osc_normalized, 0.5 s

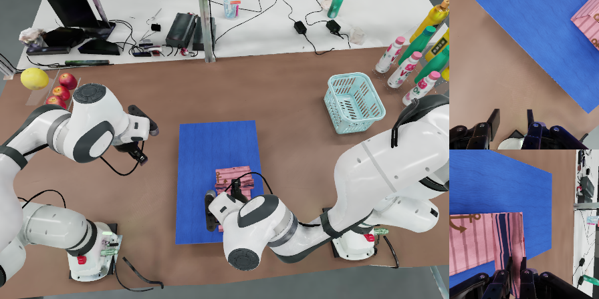R 97 -63 275, 71 -3 -70, 70 -2 71, 12. L 205 261 331, 0 0 -100, -72 -69 0, 40. Camera -193 -24 1134, 45 -1 -89, -7 -100 -2

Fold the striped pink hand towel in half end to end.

[-0.500, 0.008, -0.505, -0.017, -0.441, -0.013, 0.99, 0.000, 0.000, 0.000, 0.000, 0.000, 0.000, 0.10]
